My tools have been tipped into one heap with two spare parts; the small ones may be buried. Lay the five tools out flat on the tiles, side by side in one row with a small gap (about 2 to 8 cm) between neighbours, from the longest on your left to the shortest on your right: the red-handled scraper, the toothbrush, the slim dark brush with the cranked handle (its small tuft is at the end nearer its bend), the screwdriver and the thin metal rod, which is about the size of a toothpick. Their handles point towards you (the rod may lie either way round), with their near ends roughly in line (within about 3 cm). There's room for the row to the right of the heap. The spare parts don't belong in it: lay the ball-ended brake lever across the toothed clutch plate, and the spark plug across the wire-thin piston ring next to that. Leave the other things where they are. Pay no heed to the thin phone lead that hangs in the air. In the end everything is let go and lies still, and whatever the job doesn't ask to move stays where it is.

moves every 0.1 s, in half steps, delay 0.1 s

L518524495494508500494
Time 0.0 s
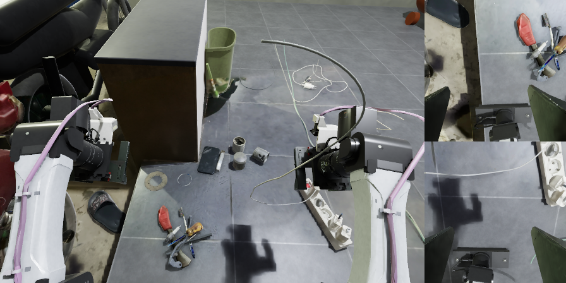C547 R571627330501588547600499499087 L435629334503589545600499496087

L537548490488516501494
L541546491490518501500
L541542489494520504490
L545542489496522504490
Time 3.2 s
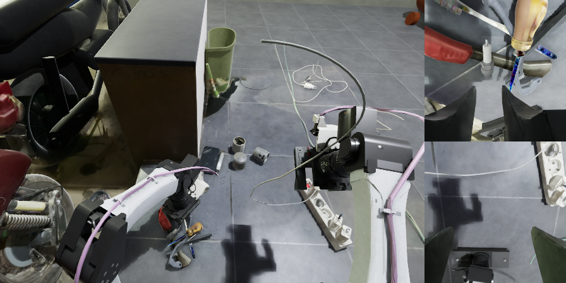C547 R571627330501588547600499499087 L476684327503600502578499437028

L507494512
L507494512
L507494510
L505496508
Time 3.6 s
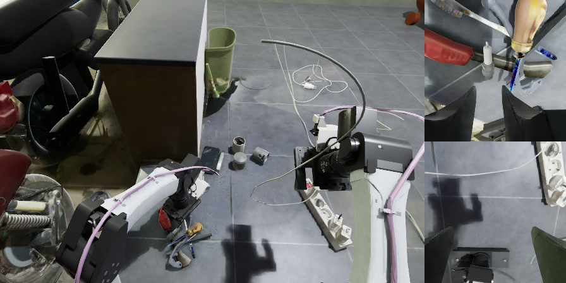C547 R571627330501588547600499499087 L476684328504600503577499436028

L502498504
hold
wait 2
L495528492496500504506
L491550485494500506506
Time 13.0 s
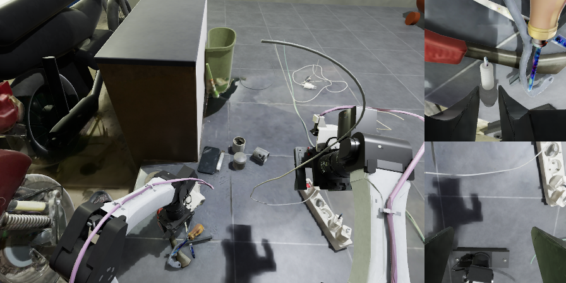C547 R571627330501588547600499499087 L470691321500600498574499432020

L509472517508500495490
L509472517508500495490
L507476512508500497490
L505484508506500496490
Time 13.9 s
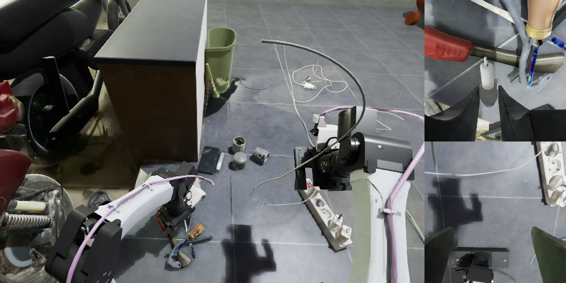C547 R571627330501588547600499499087 L471688323502600502574500432020

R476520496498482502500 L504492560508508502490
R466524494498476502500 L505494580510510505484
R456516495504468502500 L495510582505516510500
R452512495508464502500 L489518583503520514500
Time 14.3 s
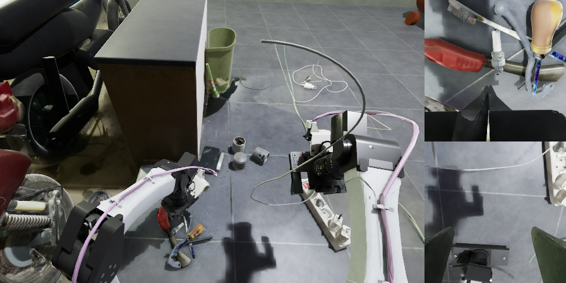C547 R568633330496591542600501507087 L474684335504600509571504429000

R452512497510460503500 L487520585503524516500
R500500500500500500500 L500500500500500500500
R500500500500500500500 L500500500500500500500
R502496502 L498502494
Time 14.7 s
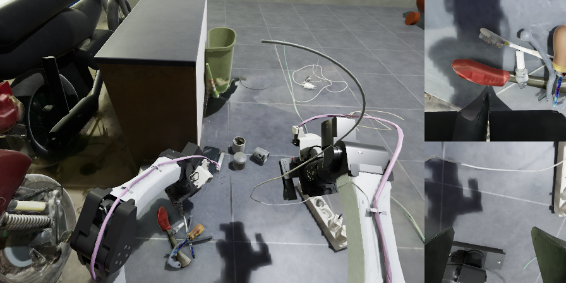C547 R565636329492591541599501517087 L474683342502599512567507426000

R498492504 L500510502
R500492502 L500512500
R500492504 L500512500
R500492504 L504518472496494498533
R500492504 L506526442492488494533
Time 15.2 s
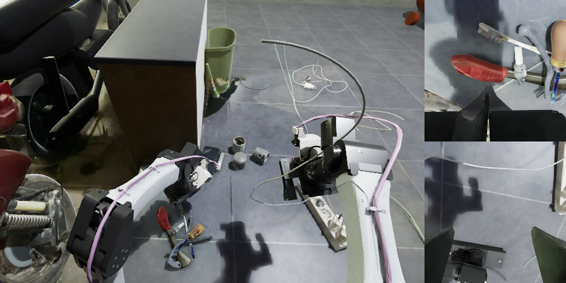C547 R565636329492591541599501517087 L474683342502599512567508426010

R500492502 L502526438492486494523
R500494502 L509530428493482488500
R500494502 L511538427497476484500
R500494502 L506558430493480488500
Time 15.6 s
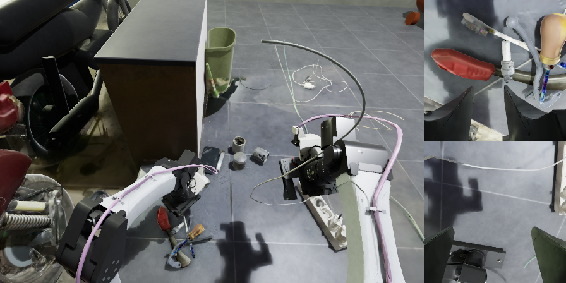C547 R565635330492591541599501517087 L474685334505599512572505431033

R500494500 L505568446488486493500
R500494500 L502556464488492497500
R500494500 L500554470488496499500
R500494500 L500558476490498499500
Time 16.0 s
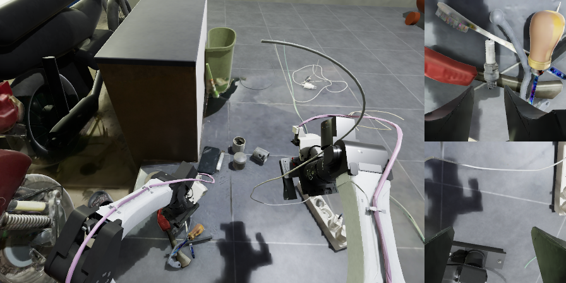C547 R565635330492591541599501516087 L475691329509599513577501436033

R500494500 L498554474490498501500
R500496500 L494554472488498503500
L496552474490498503500
L496552476488500503500
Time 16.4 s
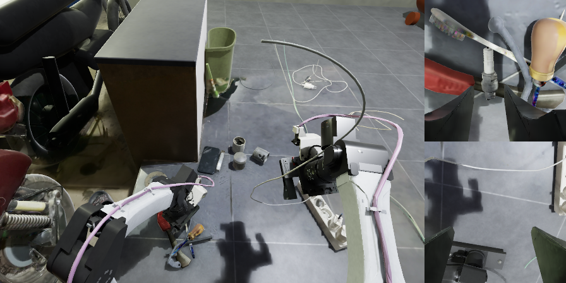C547 R565635330492590542599501516087 L476696329510599514578501437033

L494548474488500503500
L495542480492500501500
L495536486494498502500
L495534490494498502500
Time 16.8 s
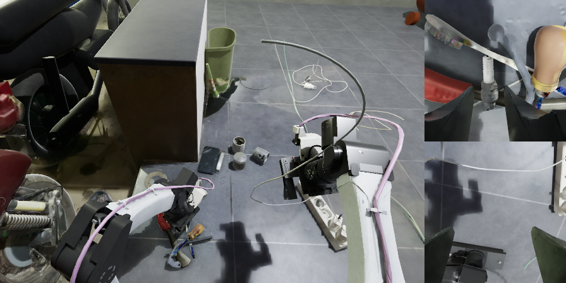C547 R565635330492590542599501516087 L476699330510598514578501437033

L495536492494498500500
L493534488494498502500
L493532482492498501500
L491530477490498503500
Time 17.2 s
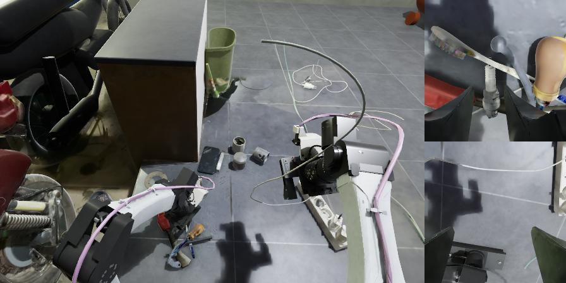C547 R565635330492590542599501516087 L477700331511598516578501437033

L491530477490498503500
L491530477490498503500
L491528477490498503500
L493522482492500501500
L497512490
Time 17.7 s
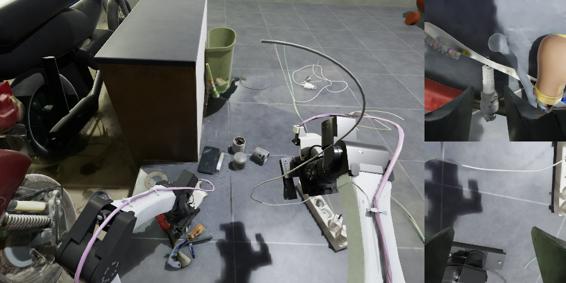C547 R565635330492590542599501516087 L476703329510599513578500437033

L498506494
L498504496
hold
hold
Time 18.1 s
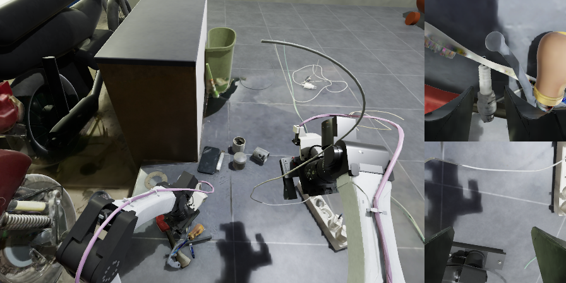C547 R565635330492590542599501516087 L476703328510599512578499437033

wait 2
L498500502500500500467
L498500502500500500467
L498500502500500500481
L498500502500500500481
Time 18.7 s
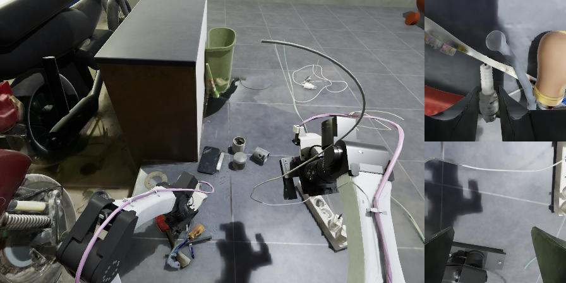C547 R565635330492590542599501516087 L476703328510599512578499437020

L498500502500500500481
L485498489498498502490
L473498476496496504490
L480456495504496500490
L495412516512498497490
